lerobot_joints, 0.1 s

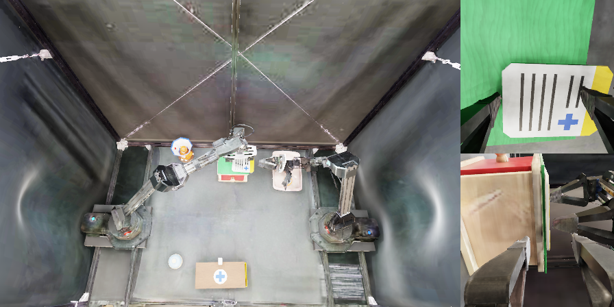R joints -70 29 38 -74 -83 -70, 289 -140 114, -5 100 1, -1 -1 100, 36. L joints 30 49 -54 5 89 -65, 298 -38 129, 11 -7 -99, 6 -100 8, 73. Camera -212 17 1258, 43 -1 -90, 1 -100 1
{"right_j1.pos": -69.6, "right_j2.pos": 29.4, "right_j3.pos": 37.7, "right_j4.pos": -74.0, "right_j5.pos": -83.2, "right_j6.pos": -70.3, "right_grip.pos": 49, "left_j1.pos": 30.0, "left_j2.pos": 49.4, "left_j3.pos": -54.1, "left_j4.pos": 5.0, "left_j5.pos": 89.0, "left_j6.pos": -64.6, "left_grip.pos": 99}

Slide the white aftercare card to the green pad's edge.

{"right_j1.pos": -69.6, "right_j2.pos": 29.4, "right_j3.pos": 37.7, "right_j4.pos": -74.0, "right_j5.pos": -83.2, "right_j6.pos": -70.3, "right_grip.pos": 49, "left_j1.pos": 29.3, "left_j2.pos": 50.2, "left_j3.pos": -55.5, "left_j4.pos": 4.6, "left_j5.pos": 89.6, "left_j6.pos": -64.7, "left_grip.pos": 100}
